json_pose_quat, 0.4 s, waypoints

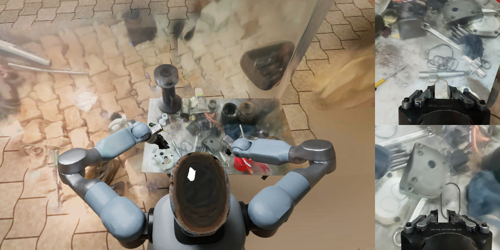R 484 -248 72, 42 4 -91, 67 -68 29, 18. L 507 122 122, 14 -40 -91, -94 -33 0, 25. Camera -104 27 1370, 51 -2 -86, -7 -100 -2
{"right": {"position": [0.484, -0.248, 0.072], "rotation": [0.070, 0.894, 0.393, 0.205], "gripper": 0.018}, "left": {"position": [0.507, 0.122, 0.122], "rotation": [0.126, 0.795, -0.566, 0.177], "gripper": 0.025}}

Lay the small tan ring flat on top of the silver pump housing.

{"right": {"rotation": [0.069, 0.894, 0.392, 0.204]}, "left": {"position": [0.458, 0.153, 0.127], "rotation": [0.125, 0.796, -0.565, 0.178], "gripper": 0.000}}
